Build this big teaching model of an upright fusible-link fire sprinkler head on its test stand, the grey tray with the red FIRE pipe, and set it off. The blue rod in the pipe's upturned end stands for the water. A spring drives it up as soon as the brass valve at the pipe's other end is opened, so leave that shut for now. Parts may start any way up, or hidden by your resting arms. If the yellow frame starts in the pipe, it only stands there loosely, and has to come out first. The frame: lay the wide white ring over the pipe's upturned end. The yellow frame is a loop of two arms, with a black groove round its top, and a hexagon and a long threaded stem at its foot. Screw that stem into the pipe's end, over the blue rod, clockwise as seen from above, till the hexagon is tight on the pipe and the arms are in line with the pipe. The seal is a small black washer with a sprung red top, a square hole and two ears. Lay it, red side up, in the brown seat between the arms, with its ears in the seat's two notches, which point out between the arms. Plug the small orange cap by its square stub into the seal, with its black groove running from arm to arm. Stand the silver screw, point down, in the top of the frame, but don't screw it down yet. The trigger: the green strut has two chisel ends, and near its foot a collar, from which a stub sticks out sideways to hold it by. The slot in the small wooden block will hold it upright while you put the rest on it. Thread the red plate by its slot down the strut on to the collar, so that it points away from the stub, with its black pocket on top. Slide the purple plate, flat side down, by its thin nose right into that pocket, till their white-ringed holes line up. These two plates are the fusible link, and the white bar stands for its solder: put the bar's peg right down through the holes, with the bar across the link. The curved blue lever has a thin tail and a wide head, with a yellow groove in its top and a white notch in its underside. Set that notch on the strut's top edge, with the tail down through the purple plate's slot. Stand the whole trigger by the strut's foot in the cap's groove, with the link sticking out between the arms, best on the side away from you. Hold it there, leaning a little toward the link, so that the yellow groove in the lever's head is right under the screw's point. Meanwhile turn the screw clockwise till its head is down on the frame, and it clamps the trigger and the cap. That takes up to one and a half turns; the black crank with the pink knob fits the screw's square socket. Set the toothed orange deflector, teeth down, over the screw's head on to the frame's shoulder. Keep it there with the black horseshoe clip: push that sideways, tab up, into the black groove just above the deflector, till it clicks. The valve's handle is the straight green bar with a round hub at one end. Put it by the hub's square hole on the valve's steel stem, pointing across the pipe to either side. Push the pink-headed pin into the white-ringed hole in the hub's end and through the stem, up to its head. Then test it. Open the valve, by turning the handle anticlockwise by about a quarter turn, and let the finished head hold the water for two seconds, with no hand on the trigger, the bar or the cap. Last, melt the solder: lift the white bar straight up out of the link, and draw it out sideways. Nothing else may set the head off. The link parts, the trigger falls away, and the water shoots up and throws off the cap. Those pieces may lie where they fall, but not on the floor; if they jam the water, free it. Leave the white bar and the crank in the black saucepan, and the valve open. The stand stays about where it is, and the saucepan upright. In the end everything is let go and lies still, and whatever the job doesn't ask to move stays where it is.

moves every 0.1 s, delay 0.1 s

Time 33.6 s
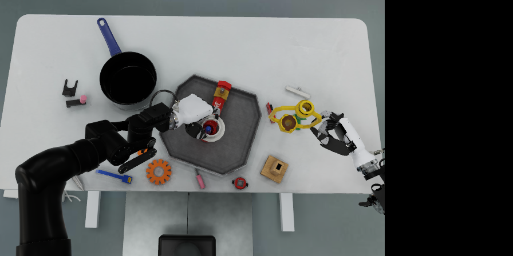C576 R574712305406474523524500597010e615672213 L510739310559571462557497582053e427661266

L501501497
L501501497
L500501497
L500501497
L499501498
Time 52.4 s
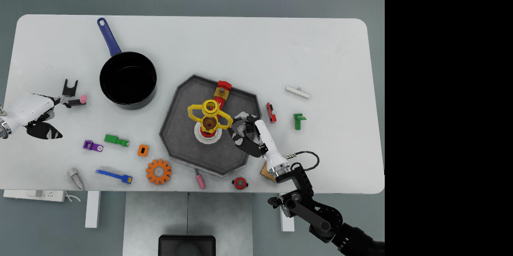C576 R521714305408474529530501596010e603693220 L409713306565575487519501598067e379641223

L471491496
R500501499 L476493497501499502500
L487496499
L496497500
hold
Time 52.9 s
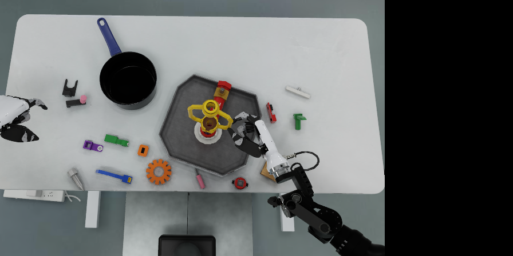C576 R521715304408474529530502595010e603695219 L399711304564576489517500598067e378640219

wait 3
R501502501500500501495
R501505502499500502495
R500507502498500503495
R500507501
R500508500
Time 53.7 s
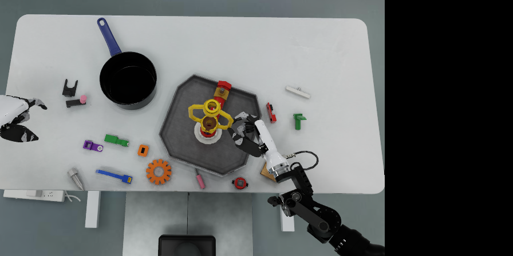C576 R521716305409472529529504595010e602696218 L399710304563577489518500598067e378640219

R500507500
R500508500
R500508500e495507495
R500507500e495507495
R500507500
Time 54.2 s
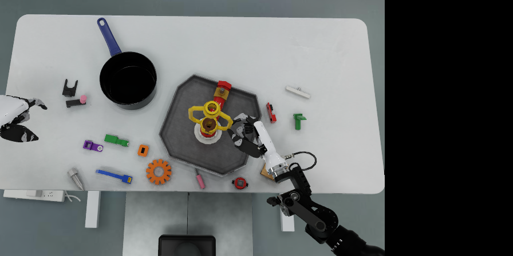C576 R521720305409472529529504596010e600698217 L399710304563577489518500598067e378640219

R500508500
R500507500
R500507500
R499507500
R499507500
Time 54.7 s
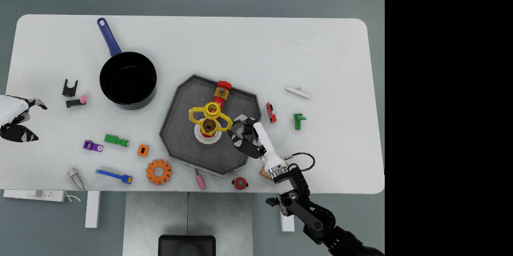C576 R521723305409472529530504595010e599700217 L399710304563577489518500598067e378640219

R500508500
R500500500
R500500500
hold
hold
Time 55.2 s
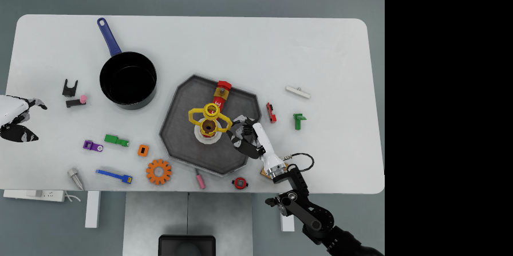C576 R521724305409472529529504595010e599700217 L399710304563577489518500598067e378640219

R500502500
R500504500
R500505500
R500505500
R500505500
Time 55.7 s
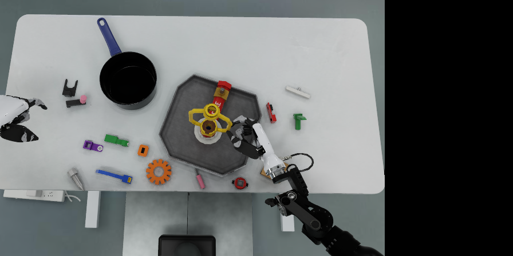C576 R521725305409472529529504595010e598701217 L399710304563577489518500598068e378640219

R500505500
R500505500
R500505500
R500504500
R500504500
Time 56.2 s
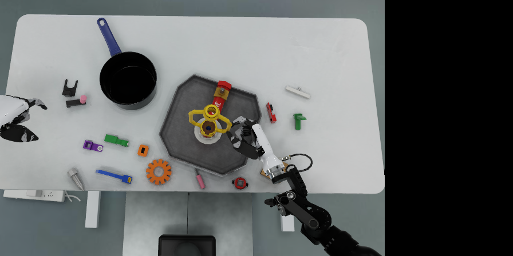C576 R521727305409472529529504595010e597701217 L399710304563577489518500598068e378640219

R500505500
R500505500
R500504500
R500503500
R500503500
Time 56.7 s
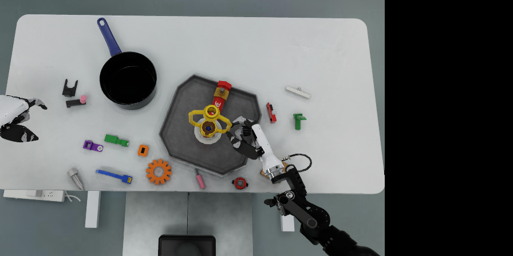C576 R521728305409471529529503595010e597702217 L399710304563577489518500598068e378640219

R500502500
hold
hold
R500501499
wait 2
R500503500
R500505500
R500504500
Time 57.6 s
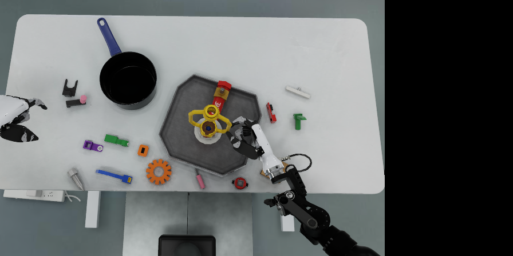C576 R521728305409471529530504595010e597702217 L399710304563577489518500598068e378640219

R500504499
R500503499
R500502499
R500502499
R500502499
R499502499
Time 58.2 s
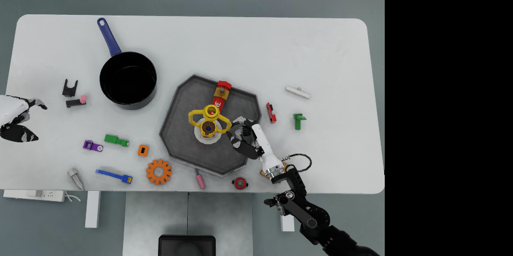C576 R521728305409471529530504595010e597702217 L399710304563577489518500598068e378640219

R499503499
R499503500
R500503500
R500502500
hold
R501502500
R501501499
R501501499
R501502499
R501503499
R501504498
R500505498
R499506501
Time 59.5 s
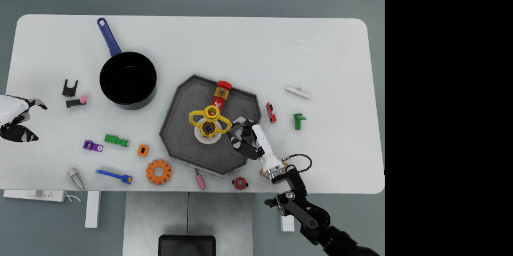C576 R521728305409471529530503595010e597702217 L399710304563577489518500598068e378640219

R499506502
R500505500
R501503498
R502502496
R502502497
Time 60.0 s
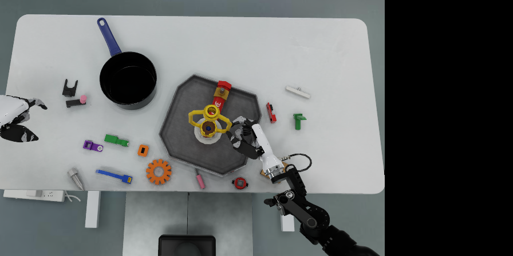C576 R521728305409471529529503595010e597702217 L399710304563577489518500598068e378640219

R501504500
R500505502
R500505503
R501504500
R502503498
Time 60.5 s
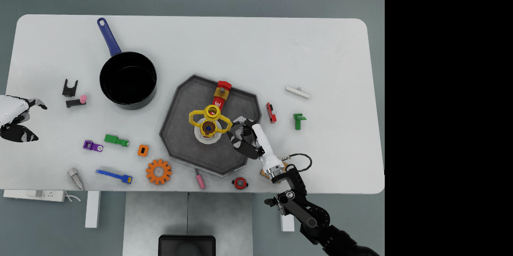C576 R521728305409471529529503596010e597702217 L399710304563577489518500598068e378640219

R502502497
R502502499
R500500500
hold
hold
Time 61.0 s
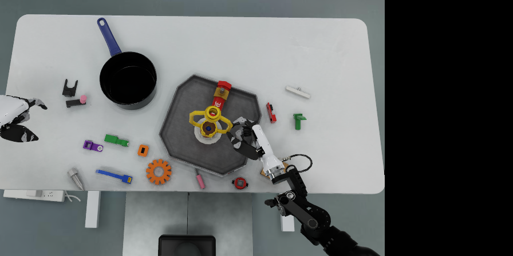C576 R521728305409471529529504595010e597702216 L399710304563577489518500598068e378640219

hold
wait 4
R500500500501500500520
R500500500501500500520
R500500500500500500511
hold
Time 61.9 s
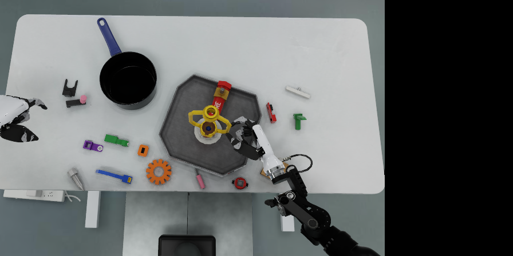C576 R521728305409471529530504595020e597702216 L399710304563577489518500598068e378640219

hold
hold
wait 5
R508496497
R515491495
R520491495498501502500
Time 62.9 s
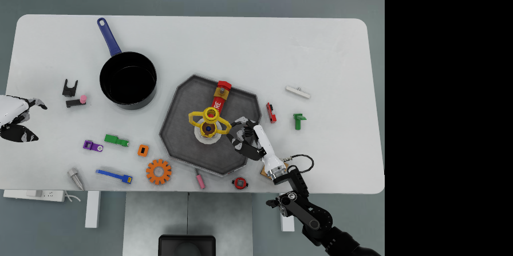C576 R523727304409471529529504596020e598701216 L399710304563577489518500598068e378640219

R519491495496501503500
R512496498490502507509
R506499501484503512509
R502500501482504515514
R502500502481504515512
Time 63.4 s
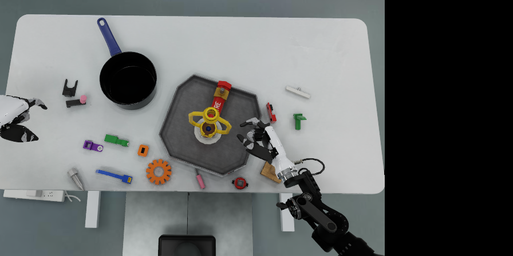C576 R529724304415466539531526591028e603696213 L399710304563577489518500598068e378640219

R502500502480504515515
R503499503481505515511
R503500504481505515514
R503500503480505515511
R502498504481505515514
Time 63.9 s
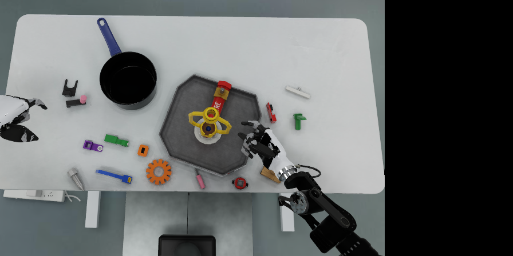C576 R531725305430464562525569568049e603696212 L399710304563577489518500598068e378640219

R502498504481504515511
R502499505481504516513
R502498505481505515510
R503499505480505515506
R502498505481505516500
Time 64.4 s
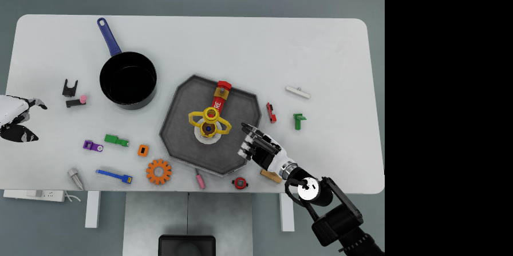C576 R532725307443473578509592538064e603696214 L399710304563577489518500598068e378640219

R503499506481505515500e503492513
R502499505480505515500e505489515
R505499506482505513500
R504499506483505513500
R503500505485504512500e503491511
